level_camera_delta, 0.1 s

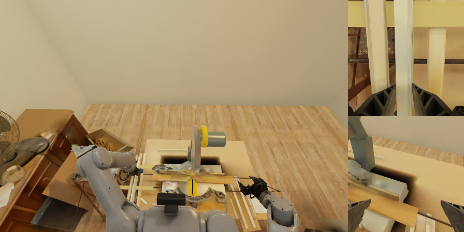R 403 940 316, -23 60 77, 95 -2 30, 78. L -309 1151 416, 0 100 0, 100 0 -3, 16. Camera 1239, -1 75 66, 100 2 0

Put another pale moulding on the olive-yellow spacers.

L500500500500500500512
